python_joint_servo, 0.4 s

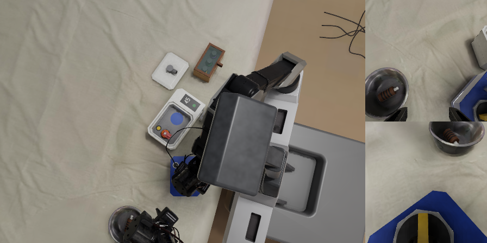R joints 66 131 -83 7 -13 -11, 208 118 115, 15 41 -90, 94 -35 -1, 8. L joints -24 78 -50 22 5 8, 281 229 235, 34 -18 -92, -47 -88 0, 39. Camera 235 71 1062, 5 -17 -98, -96 -28 0
right.servo_j([1.148, 2.284, -1.448, 0.125, -0.228, -0.190])
right.gripper.move(0.008)
left.servo_j([-0.414, 1.364, -0.876, 0.388, 0.090, 0.131])
left.gripper.move(0.039)

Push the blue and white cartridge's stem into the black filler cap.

right.servo_j([1.233, 2.343, -1.519, 0.178, -0.497, 0.349])
right.gripper.move(0.000)
left.gripper.move(0.038)
